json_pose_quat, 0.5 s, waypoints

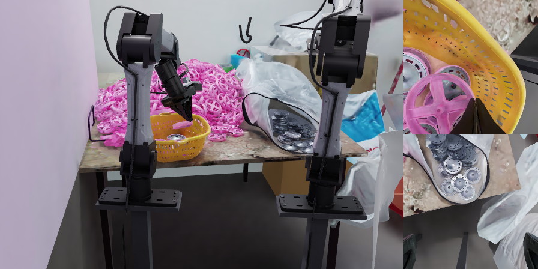R 274 -280 306, 44 -1 -90, -1 -100 1, 98. L 311 131 122, -1 -42 -91, -46 -80 38, 1. Camera -869 18 554, 92 6 -38, 6 -100 1
{"right": {"position": [0.274, -0.280, 0.306], "rotation": [0.004, 0.974, -0.006, 0.227], "gripper": 0.098}, "left": {"position": [0.311, 0.131, 0.122], "rotation": [0.212, 0.948, -0.234, 0.046], "gripper": 0.001}}

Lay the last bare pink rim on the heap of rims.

{"right": {"position": [0.274, -0.280, 0.307]}, "left": {"position": [0.305, 0.142, 0.165], "rotation": [0.210, 0.951, -0.223, 0.043], "gripper": 0.000}}
